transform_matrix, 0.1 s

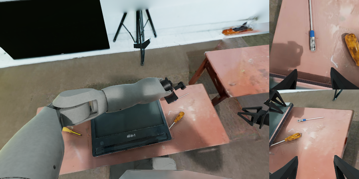R 389 -503 228, 57 58 -58, 50 -81 -32, 55. L 523 -166 121, 14 -37 -92, -92 -40 2, 50. Base. Camera 162 62 898, 47 0 -88, 0 -100 0
right matrix: 0.652 0.497 0.573 0.389 0.105 -0.807 0.580 -0.503 0.751 -0.319 -0.579 0.228; gripper: 0.055
left matrix: 0.372 -0.917 0.140 0.523 -0.838 -0.397 -0.374 -0.166 0.399 0.022 -0.917 0.121; gripper: 0.050
base: 0.000 0.000 0.000

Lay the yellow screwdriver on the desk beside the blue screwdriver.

left matrix: 0.343 -0.929 0.142 0.519 -0.839 -0.370 -0.398 -0.121 0.422 0.017 -0.906 0.121; gripper: 0.051
